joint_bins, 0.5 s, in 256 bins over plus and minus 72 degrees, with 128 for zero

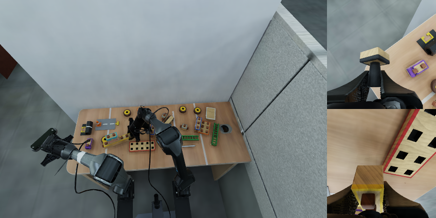R joints 30 116 -79 35 61 85, 285 144 57, -19 45 -87, -94 -33 3, 31. L joints 63 81 -71 -3 60 10, 148 460 199, 22 36 -91, 83 -55 -2, 17. Camera -173 -37 1026, 56 -3 -83, -4 -100 0

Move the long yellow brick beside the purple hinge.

158 135 122 128 113 153 0 128 127 129 128 127 128 0
